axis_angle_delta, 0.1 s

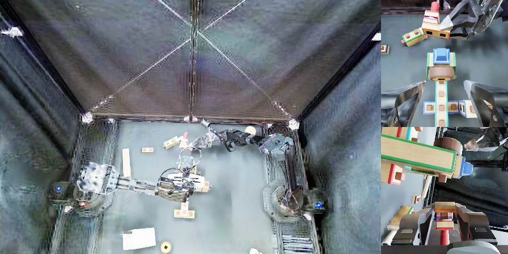R 225 -4 125, -31 95 -7, -17 2 99, 31. L 90 9 158, 64 -6 -77, -5 -100 4, 60. Camera -220 6 1246, 44 0 -90, 3 -100 2

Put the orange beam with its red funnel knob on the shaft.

right position: 0.0 0.0 0.0; rotation: -0.74 0.54 -0.41 0.1; gripper: 0.0
left position: 0.5 0.4 -1.3; rotation: 0.88 -0.26 0.40 1.7; gripper: 6.1
